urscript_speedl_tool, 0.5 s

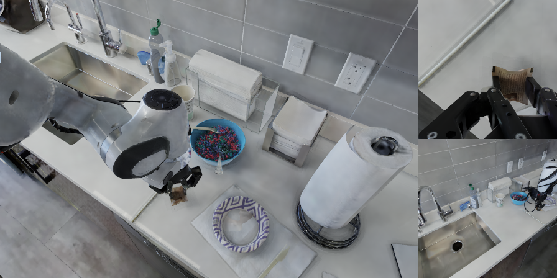R -87 672 347, -2 100 -3, 97 2 26, 35. Camera 724, 0 78 62, 100 0 0

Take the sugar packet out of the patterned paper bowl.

speedl(in_tool([0.003, -0.002, 0.038, -0.01, 0.00, 0.00]), a=5)
rq_move(255)
